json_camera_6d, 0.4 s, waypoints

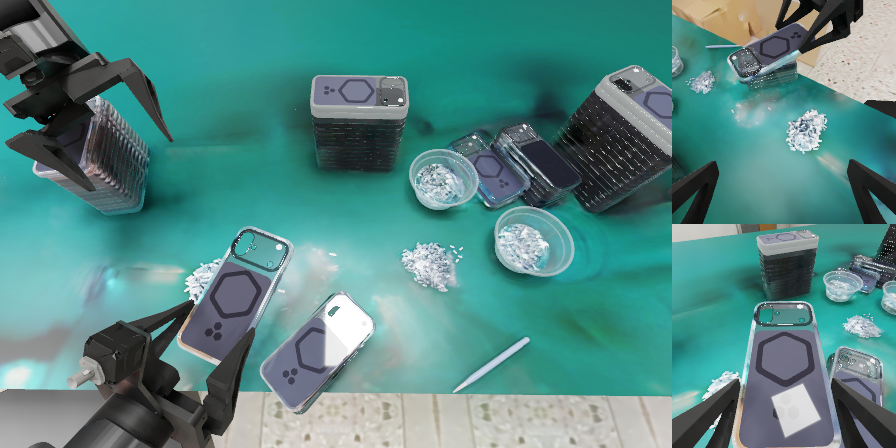R -122 103 330, 36 -54 76, 92 34 -19, 70. L -241 -77 375, 53 80 28, -79 59 -16, 99. Camera 512, -1 -44 -90
{"right": {"position": [-0.122, 0.103, 0.330], "rotation": [0.163, -0.769, -0.617, 0.920, 0.345, -0.186], "gripper": 0.070}, "left": {"position": [-0.241, -0.077, 0.375], "rotation": [0.292, 0.142, -0.946, -0.795, 0.586, -0.157], "gripper": 0.099}}

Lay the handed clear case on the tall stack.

{"right": {"position": [-0.162, 0.072, 0.335], "rotation": [0.079, -0.790, -0.608, 0.978, 0.179, -0.106], "gripper": 0.065}, "left": {"position": [-0.233, -0.060, 0.369], "rotation": [0.213, 0.223, -0.951, -0.906, 0.410, -0.107], "gripper": 0.099}}
